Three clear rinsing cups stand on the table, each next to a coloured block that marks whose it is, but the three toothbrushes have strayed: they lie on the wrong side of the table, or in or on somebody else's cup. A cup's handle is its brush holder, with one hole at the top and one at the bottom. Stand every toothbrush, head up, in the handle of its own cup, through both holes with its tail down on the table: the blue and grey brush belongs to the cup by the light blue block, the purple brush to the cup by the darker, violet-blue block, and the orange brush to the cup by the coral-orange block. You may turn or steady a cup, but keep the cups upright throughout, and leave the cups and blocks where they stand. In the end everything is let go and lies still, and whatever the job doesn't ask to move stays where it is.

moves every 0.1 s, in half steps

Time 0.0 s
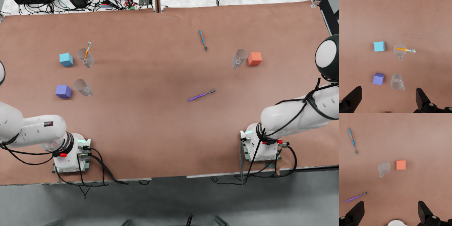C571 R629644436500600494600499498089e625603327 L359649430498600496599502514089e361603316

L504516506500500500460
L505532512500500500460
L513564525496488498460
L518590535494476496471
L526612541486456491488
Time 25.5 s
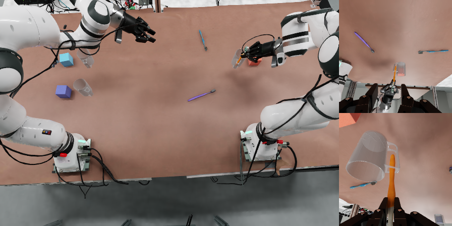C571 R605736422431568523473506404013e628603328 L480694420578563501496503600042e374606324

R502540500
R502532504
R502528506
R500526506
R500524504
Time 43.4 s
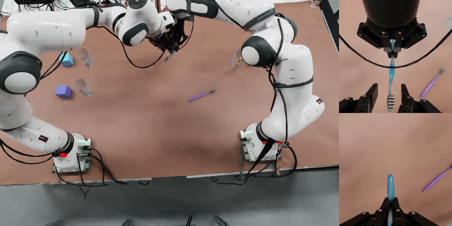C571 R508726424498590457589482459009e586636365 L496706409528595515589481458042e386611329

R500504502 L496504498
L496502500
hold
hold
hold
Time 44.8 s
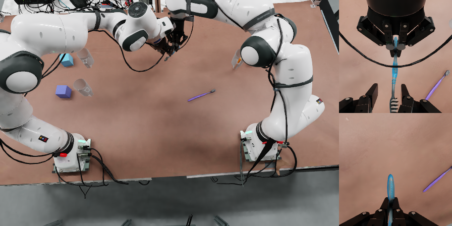C571 R508726424498590457589482459009e586637365 L496713409528594518589481458042e387612330

L535566512
L535554514
L529536514
L527520514
L525512511
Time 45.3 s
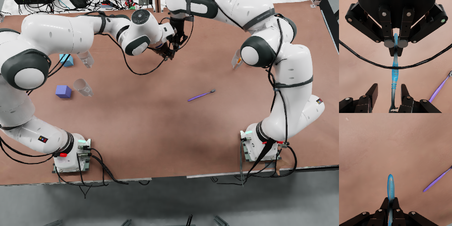C571 R508726424498590457589482459009e586637365 L497720409528594518589481458042e389615334

L525508511
L525508511
L525508511
L523510511
L520510509
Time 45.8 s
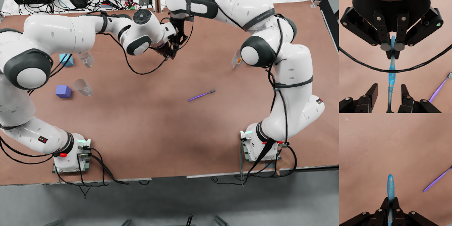C571 R508726424498590457589482459009e586637365 L499720410529594518589481458042e390616334

L512510507
L504504504
hold
L496494498
L494494496
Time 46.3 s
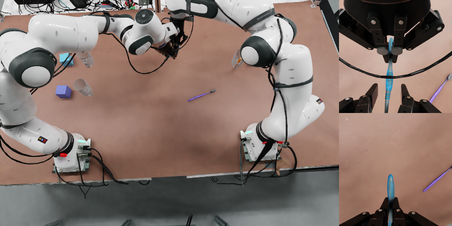C571 R508726424498590457589482459009e586637365 L501722411529594518589480458042e391617336

L494496496
L494496496
L494496496
L494496496
L494496496
L494496496
L494496496500500500460
L494498494500500500460
L494498494500500500460
L494500494500500500477
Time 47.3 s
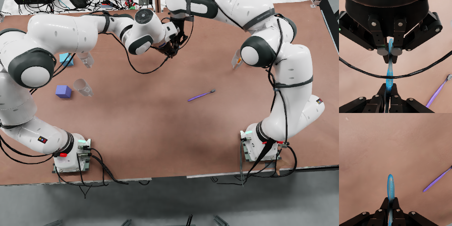C571 R508726424498590457589482459009e586637365 L501721411530594518589480458010e391617336

L494502494500500500490
L494502496500500500490
L494502496500500500490
L496502496
L496502496
L496502498
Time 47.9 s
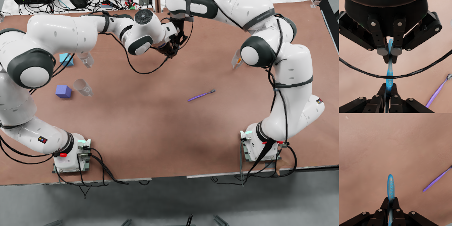C571 R507726424498590457590482459009e586637365 L501721411530594518588480458010e391617336

R504500504 L496502498
R504500504
R504500504
R504500504
R504500504
R504500504
R502500504
R502500504
R502500504
R502500504
R502500504
R502500504
R502500504
R502500504
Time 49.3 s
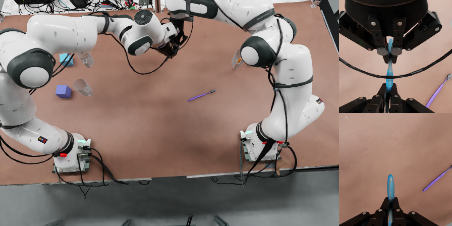C571 R507726424498590457590482459009e586637365 L501721411530594519588480458010e391617335

R502500504500500500533
R502500504500500500533
R502500504500500500533
R498500500500500500522 L502498502
R490498491500500500510 L510492509
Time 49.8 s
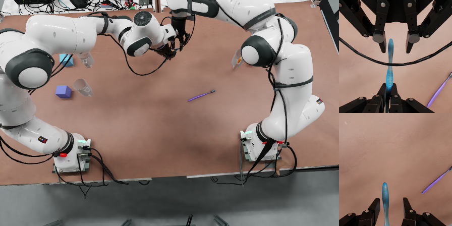C571 R510726426498590457589482458042e586637366 L499722410529594518589481458010e390616335

R485498487 L514490509
R485498487 L514494509
R489498489 L514496509
R492498494 L512498507
L510500507
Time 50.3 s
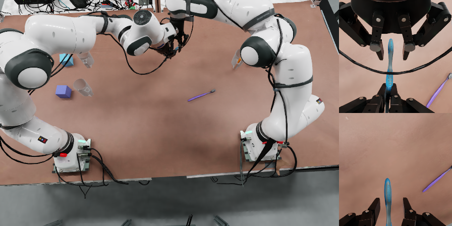C571 R508726424499590457590482460042e586637365 L499721410529594519589481458010e390616335

L508504504
L506506502
L506508500
L506508500
R502486508 L506508500
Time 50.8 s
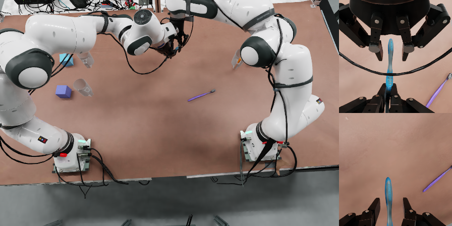C571 R508726424498590457590482459042e586637365 L500721411529594519589481458010e390616335

R501470516 L504504502
R505438524500498502500 L490490501
R510412529 L474476499
R534406508504478508500 L434462500498496498490
R553410485507460516500 L396452500496492496490
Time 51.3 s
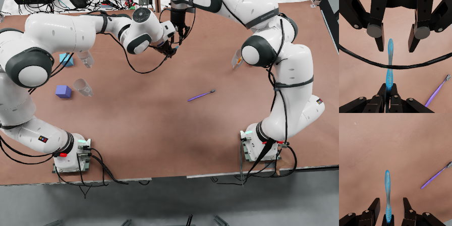C571 R509714428497591459591486461042e587635364 L498720412531594517589477461010e389615335

R565446455511438523500 L350448502491476489490
R574474432513426527500 L318450498487462485490
R574506422514418529500 L308456494483448479490
R575524418517414527500 L312464492481438477490
R575536418517412525500 L320472490477434475490
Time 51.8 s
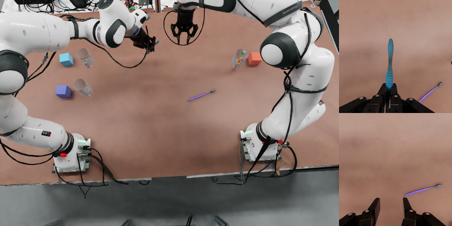C571 R518709420498594467600504505042e596620354 L473712416542590511591459493010e377607324

R572538420517412525500 L326478493473432475490
R570540424517412525500 L328480495471432474490
R570540428517412523500 L328482497467432476490
R568540432517412521500 L330482497463434476490
R566540433519412519500 L332480495461434474490
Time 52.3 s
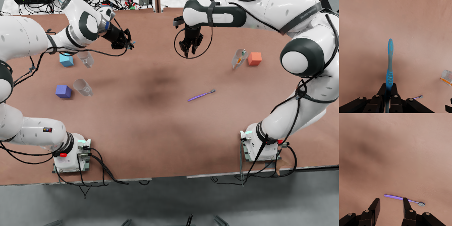C571 R526716408499597475581515557042e603610341 L446710419554584511574447542010e371603313

R564540435519412519500 L334482495455434474490
R564542435519412517500 L338484493453434473490
R563542437517410515500 L342484493449434473490
R563542439517410513500 L346486494449436473490
R559542443517410511500 L350490494445436473490
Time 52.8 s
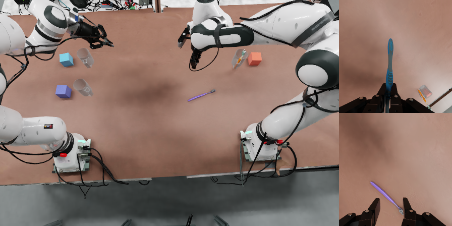C571 R534724398499599484541515590042e608605330 L420708421564577508544455578010e366602311

R557542445520410509500 L352492494443438473490
R555544445520410507500 L350498498443442473490
R553546443520410505500 L348502504445444473490
R556556435518414503500 L343514514455456478490
R556566427516418503500 L339524521465468484490
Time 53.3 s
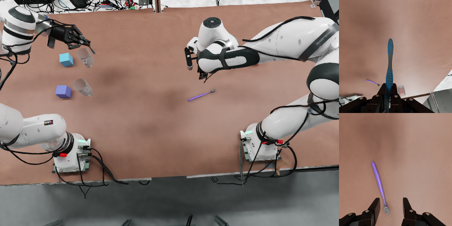C571 R542735387500600495482505598042e611603321 L389707422574566508504484599010e359602315

R552574427512442501500 L359536520476482491490
R546578430508462500500 L377548517484492497490
R531562452506478500500 L415552509490498501490
R518548469504486500500 L446552503496500504490
R507526486502492500500 L470538496
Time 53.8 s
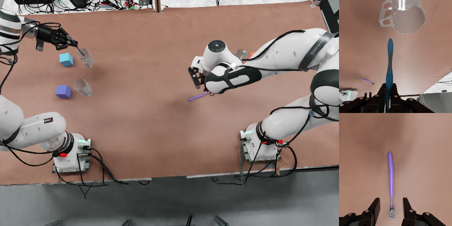C571 R548748376500600500463500593042e612602318 L371714426577563508496492600010e352606325

R502514496 L480522491500504506490
R498510502 L483512489500502506490
R498508502 L483506489502502506490
R498508502 L483508487502502506490
R498508502 L483508487500502506490
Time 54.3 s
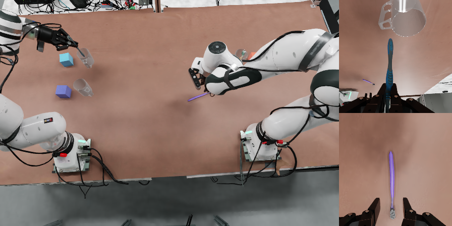C571 R548748376500600500463500593042e612602318 L371716426577564508496492600010e351607326

R498508502 L485506487
R498508500 L489504489
R498506502 L496502494
R500502502 L500500494
L504500496
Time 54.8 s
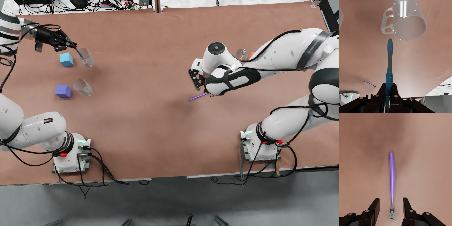C571 R548749375500600500462500593042e611602319 L368716425576565507497492600010e351607326

R500496504 L504500496
R498496504 L504498496
R498496502 L504498496
L502498496
hold
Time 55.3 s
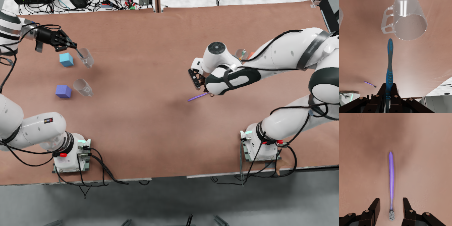C571 R548749376500600500462500592042e611602319 L369716425576565507498492600010e351607326

hold
hold
hold
hold
hold
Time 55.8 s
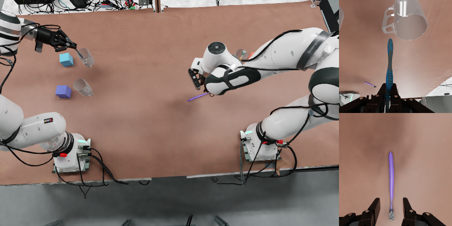C571 R548749376500600500462500592042e611602319 L369716425575565507497492600010e352606325

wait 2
L500504502
L500506502
L500512502
L500516502498500502490
L502522504
L502528504
L500532504
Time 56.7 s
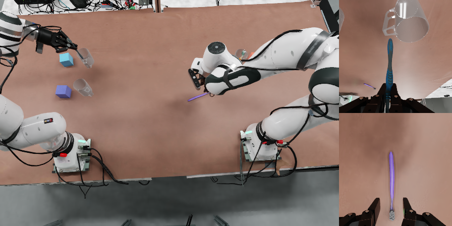C571 R548749376500600500462500592042e611602319 L369718424574566508497492600010e352606325

L500536506
L500538508
L499540510
L499538512
L501536512
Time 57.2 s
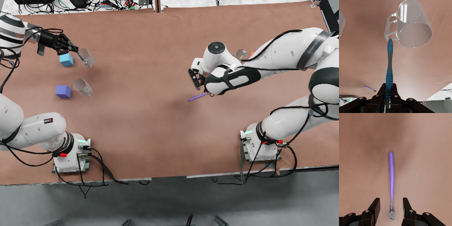C571 R548749376500600500462500592042e611602319 L369722423574567507497493600010e351607327

L501530514
L501526514
L503520514
L503516514
L503514516
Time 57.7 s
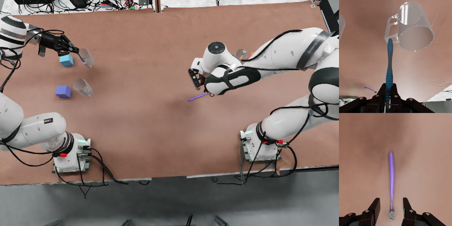C571 R548749376500600500462500592042e611602319 L369724423574567507497493600010e351607328

L503514516
L503514516
L503512516
L503506516
L503500516
L501496512
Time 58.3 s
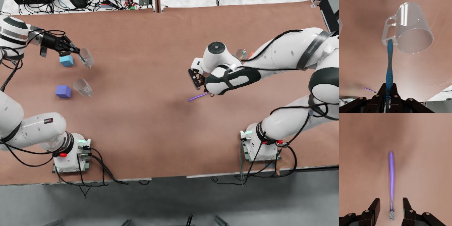C571 R548749376500600500462500592042e611602319 L369727425574567506497493600010e350609330

L502494506
L500494500
L500494496
L500496496
L500496496
L500496496
L498496496
L498496496
L500496494
L498496496
L500496496
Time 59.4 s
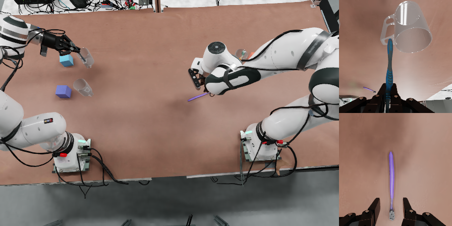C571 R548749376500600500462500592042e611602319 L369726425575566507497493600010e350609331

L500496496
L500498498
L500498498
hold
R492510496500500500524 L500504496
R486518491500500500524 L498510494
R473542485500500500524 L498522494502500500490
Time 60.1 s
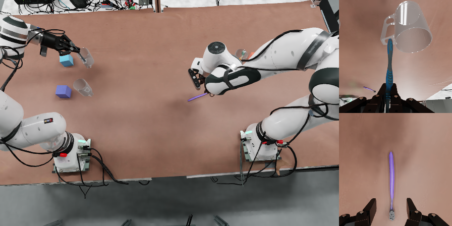C571 R548749376500600500461500592060e611603320 L369726425575566507497493600010e350609331

R461566478500500500511 L498536494
R455592478 L498554496502500502490
R453612477 L498570498
R457610482 L498574504
R463598488 L498574506
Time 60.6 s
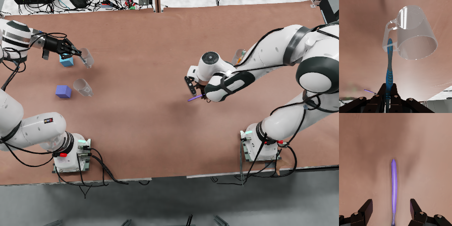C571 R544761372501600501460500592066e605606329 L369732424575566507498492600010e349610333

R468578496 L498566508
R474560501 L495558510
R478548501 L495550510
R480544499 L495546512
R482542499 L495542514
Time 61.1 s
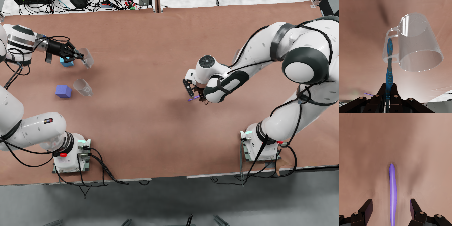C571 R542768372501600500461501592066e600609337 L369739423575566507498492600010e348612337

R482544497 L495542514
R482538497 L495536514
R482532497 L495530514
R482528497 L497526514
R484524497 L495522514
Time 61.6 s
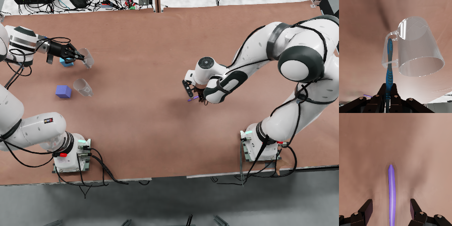C571 R542770372501600500461501592066e598611339 L369742424575566507498492600010e348613338

R484522495 L497520512
R484522495 L497514510
R486522495 L500508506
R490518497
R496510500
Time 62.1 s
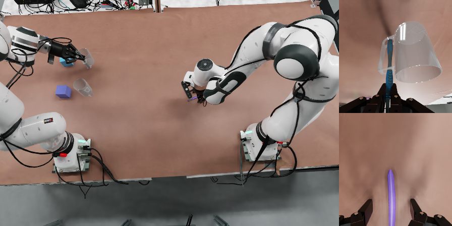C571 R540773371500600500461500592066e597612341 L368744425575566507498492600010e347615340

L502496498
R500496502 L502496498
R502492500 L502496498
R502492500 L502496498
R504494498 L502496498
R504494498 L502496498
R504494498 L500496498
R504494498 L500496498
R504494498 L500496498
R504494498 L500496498
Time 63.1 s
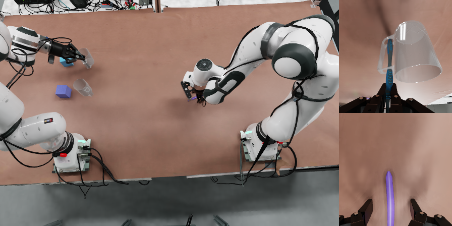C571 R540774372500600500462500592066e596613342 L369744425575566507498492600010e347615340

R504494498500500500460 L500496498502500500532
R504494498500500500460 L498496496502500500532
R504496496500500500460 L498498496502500500532
R504498496500500500460 L498500494500500500519
R504500496500500500466 L498500494500500500506
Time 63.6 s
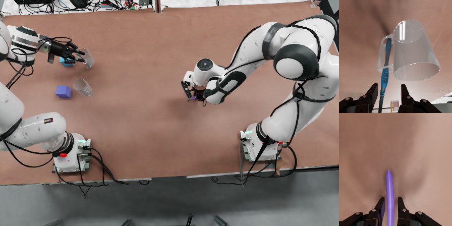C571 R540773372500600500461500592020e597613341 L369743426574566508498491600042e347615340

R502502498500500500475 L498502494
R500502500500500500486 L500502494
R498502500500500500488 L500500494
R498502500500500500488
R498502500500500500488
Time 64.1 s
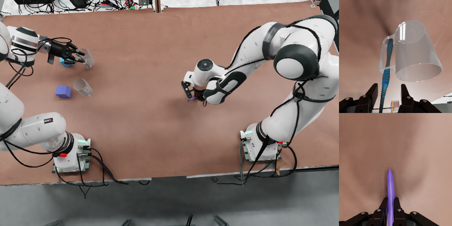C571 R540773372500600500461500592012e597612341 L368744425575566507498491600042e347615340

hold
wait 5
L492494500
L482486499
L466472498
L454458496
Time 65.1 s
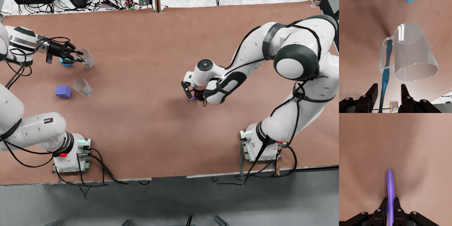C571 R540773372500600500461500592012e597612341 L366742425574567509496490599042e347614338

R500482500 L443438489
R500464500 L433426486
R480426501 L441402477494504500500
R462392502 L453384471490502501500
R424370506508490502490 L482374459480498505500
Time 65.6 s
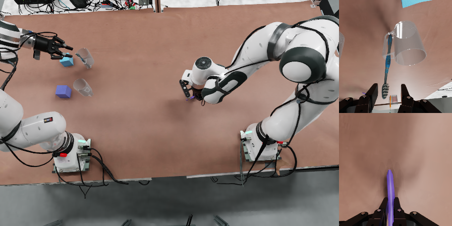C571 R536766371500600501462499592012e599610337 L357727423575565510496489599042e348609330

R393360508516480505490 L505370450473496509500
R374370505526468505490 L529378440467496510500
R364386501534458506490 L546388430463494514500
R358400500542452504490 L562400425461492516500
R358410502546452502490 L570408424461492516500
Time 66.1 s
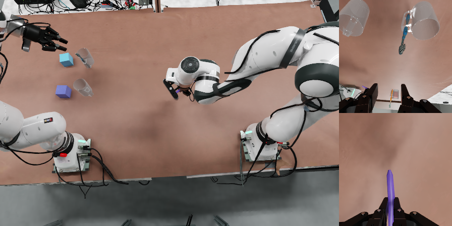C571 R511744372492597522442478578012e601606326 L365703415572569502491506599042e354603314

R355416506548452499490 L574416422461492518500
R351418512550452497490 L574422422463492518500
R345422514550454493490 L576426422463490520500
R339430513551456489490 L578430424463490522500
R333436513551458485490 L580434424463488522500
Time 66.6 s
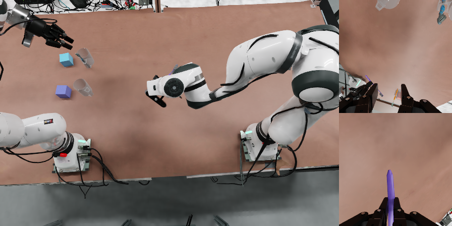C571 R486726372482584551420457543012e595608324 L383687403568573492485525596042e362600299

R329440513553460485490 L580438426463488524500
R327444513553462481490 L582444426467490524500
R329446515555464479490 L584448426469490522500
R329446515555466475490 L582458430475492521500
R329446517558468471490 L582464434481494517500
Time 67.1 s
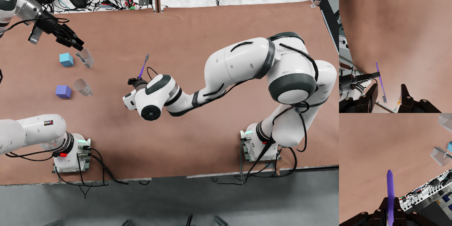C571 R457711372472561574410456503012e580616326 L402676391562576482478539589042e367601287

R327446519554474469490 L573478444487494511500
R325448521552478467490 L567486452492494508500
R337454521540486472490 L548500467494494506500
R346462524529492478490 L531508478496494506500
R380476526517496483490 L516508493496494504500
